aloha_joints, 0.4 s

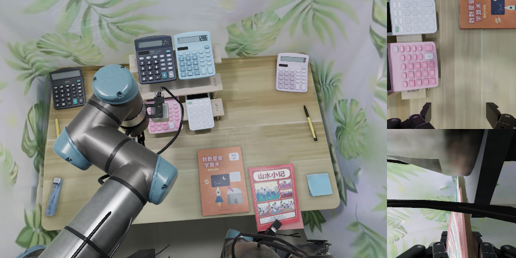R joints 157 -52 145 -93 -155 90, 148 -233 6, 66 -75 0, 0 0 -100, 38. L joints 53 -94 114 -109 -89 -126, 433 156 182, -1 3 -100, -100 2 1, 79. Camera 192 27 922, 31 -3 -95, -9 -100 0
[0.932, -1.637, 1.987, -1.906, -1.553, -2.190, 0.90, 2.733, -0.904, 2.533, -1.628, -2.697, 1.577, 0.43]

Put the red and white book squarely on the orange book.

[0.932, -1.637, 1.987, -1.906, -1.553, -2.190, 0.90, 2.721, -0.904, 2.533, -1.629, -2.703, 1.577, 0.00]
